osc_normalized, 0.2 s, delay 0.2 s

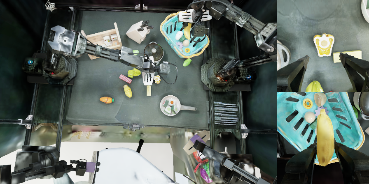R 198 -241 197, 2 3 -100, -12 99 3, 29. L -39 -81 66, -1 -38 -92, -100 2 0, 56. Camera -317 -1 994, 20 0 -98, 4 -100 1

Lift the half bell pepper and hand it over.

[-0.001, 0.001, 0.001, 0.003, 0.005, 0.000, 0.47, 0.001, -0.005, 0.006, 0.000, 0.000, 0.000, -1.00]
